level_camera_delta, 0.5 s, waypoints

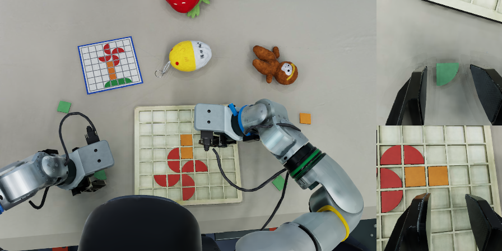R 91 809 293, -57 82 10, 0 -12 99, 37. L -119 827 208, 43 88 21, 37 4 -93, 44. Camera 850, 7 93 35, 100 -7 0

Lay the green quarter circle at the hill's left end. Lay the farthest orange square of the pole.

R651509517498535492508 L500500500500500500499
